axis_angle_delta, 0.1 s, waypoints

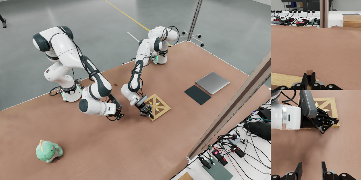R 510 -282 191, -5 61 -79, 100 8 -1, 38. L 584 -40 40, 89 27 -36, 29 -96 -1, 10. Camera 1061 -512 1104, -56 36 -75, 53 85 1

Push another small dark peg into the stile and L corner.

right position: 0.0 0.0 0.0; rotation: 0.05 -0.67 -0.74 0.4; gripper: 3.8
left position: 0.1 0.0 -1.1; rotation: -0.58 -0.19 0.79 0.4; gripper: 0.0
